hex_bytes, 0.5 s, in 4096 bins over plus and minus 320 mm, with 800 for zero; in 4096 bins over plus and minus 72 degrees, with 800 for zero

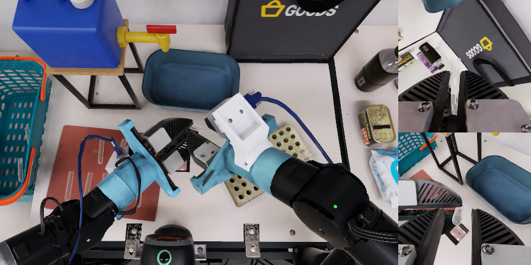R 9 466 138, -58 63 52, 74 13 66, 30. L -20 498 151, 66 24 71, -45 -64 63, 9. Camera 849, 0 96 28, 100 0 0

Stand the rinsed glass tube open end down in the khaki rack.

7F78008258047FC810FFF800800800800800800FFF
